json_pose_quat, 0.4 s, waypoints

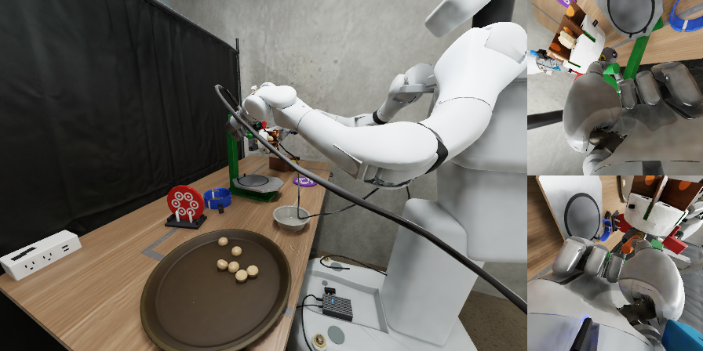R 593 -78 265, 10 98 -18, -82 18 54, 17, tips -17 -144 241, -16 -170 242, -3 -140 142, 17 -141 135, 35 -148 125. L 603 62 301, -8 -63 -77, 100 -3 -8, 18, tips -57 151 221, -57 179 223, -30 149 127, -9 151 124, 10 157 116. Camera 279 780 407, 33 -88 -34, -94 -35 -1
{"right": {"position": [0.593, -0.078, 0.265], "rotation": [0.333, -0.328, 0.693, 0.549], "gripper": 0.017, "thumb": [-0.017, -0.144, 0.241], "index": [-0.016, -0.170, 0.242], "middle": [-0.003, -0.140, 0.142], "ring": [0.017, -0.141, 0.135], "little": [0.035, -0.148, 0.125]}, "left": {"position": [0.603, 0.062, 0.301], "rotation": [0.207, 0.664, 0.666, -0.268], "gripper": 0.018, "thumb": [-0.057, 0.151, 0.221], "index": [-0.057, 0.179, 0.223], "middle": [-0.030, 0.149, 0.127], "ring": [-0.009, 0.151, 0.124], "little": [0.010, 0.157, 0.116]}}

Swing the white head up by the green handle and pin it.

{"right": {"position": [0.592, -0.064, 0.267], "rotation": [0.333, -0.331, 0.690, 0.551], "gripper": 0.000, "index": [-0.016, -0.169, 0.242]}, "left": {"position": [0.607, 0.061, 0.310], "rotation": [0.218, 0.665, 0.664, -0.263], "gripper": 0.000}}
